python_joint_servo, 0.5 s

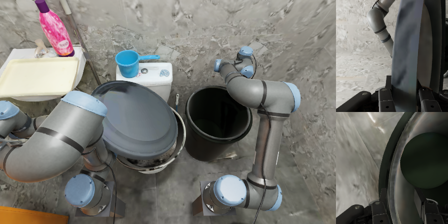R joints -96 -139 -68 -63 90 104, 753 -519 614, 0 0 -100, -93 36 0, 39. L joints -19 -81 -124 -155 56 -91, 293 281 932, 27 -96 0, 0 0 -100, 28. Camera -144 -29 1620, 55 -3 -84, -1 -100 2
right.servo_j([-1.677, -2.425, -1.189, -1.093, 1.573, 1.822])
right.gripper.move(0.039)
left.servo_j([-0.331, -1.418, -2.157, -2.714, 0.974, -1.587])
left.gripper.move(0.028)

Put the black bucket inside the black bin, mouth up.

right.servo_j([-1.668, -2.476, -1.130, -1.106, 1.567, 1.896])
left.gripper.move(0.000)
